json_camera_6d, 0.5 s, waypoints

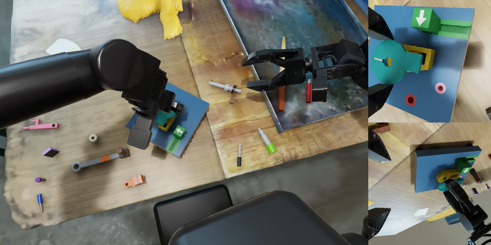R 186 -147 618, -87 4 49, -39 -65 -65, 77. L -58 -51 660, 8 6 99, -95 -30 9, 72. Camera 709, 0 -32 -95
{"right": {"position": [0.186, -0.147, 0.618], "rotation": [-0.292, 0.761, -0.580, -0.393, -0.648, -0.652], "gripper": 0.077}, "left": {"position": [-0.058, -0.051, 0.660], "rotation": [-0.304, 0.952, -0.038, -0.950, -0.299, 0.095], "gripper": 0.072}}

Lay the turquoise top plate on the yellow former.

{"right": {"position": [0.186, -0.148, 0.619], "rotation": [-0.297, 0.761, -0.576, -0.393, -0.647, -0.653], "gripper": 0.077}, "left": {"position": [-0.054, -0.050, 0.664], "rotation": [-0.306, 0.951, -0.035, -0.949, -0.302, 0.096], "gripper": 0.032}}
